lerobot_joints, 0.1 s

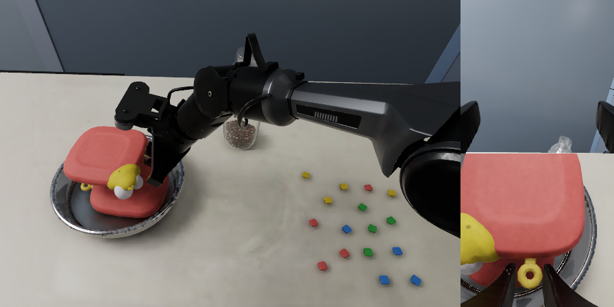R joints 49 128 -98 15 35 -46, 369 134 97, 20 54 -82, 98 -17 12, 21. L joints -14 29 -18 -10 -21 -6, 231 238 395, 92 -26 30, -34 -90 27, 100. Camera 0 7 509, 68 -2 -73, 3 -100 4
{"right_j1.pos": 48.7, "right_j2.pos": 127.6, "right_j3.pos": -98.1, "right_j4.pos": 15.5, "right_j5.pos": 34.6, "right_j6.pos": -46.2, "right_grip.pos": 21, "left_j1.pos": -13.5, "left_j2.pos": 29.1, "left_j3.pos": -17.9, "left_j4.pos": -9.8, "left_j5.pos": -21.5, "left_j6.pos": -6.0, "left_grip.pos": 100}

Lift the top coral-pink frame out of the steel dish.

{"right_j1.pos": 48.8, "right_j2.pos": 123.1, "right_j3.pos": -94.1, "right_j4.pos": 14.0, "right_j5.pos": 29.7, "right_j6.pos": -37.7, "right_grip.pos": 0, "left_j1.pos": -13.5, "left_j2.pos": 29.1, "left_j3.pos": -17.9, "left_j4.pos": -9.8, "left_j5.pos": -21.5, "left_j6.pos": -6.0, "left_grip.pos": 100}
